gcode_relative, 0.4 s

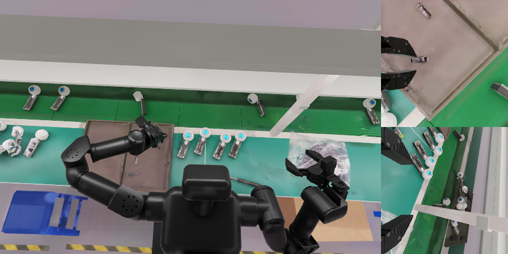R 265 -445 270, 73 34 -59, 40 -91 -2, 108. L 369 235 58, 1 0 -100, 68 -73 0, 31. Camera -33 44 1276, 39 0 -92, 3 -100 1

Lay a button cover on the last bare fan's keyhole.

T2 G91 G1 X0.2 Y4.5 Z-0.5 A0.0 B-0.1 C1.6 S32.3
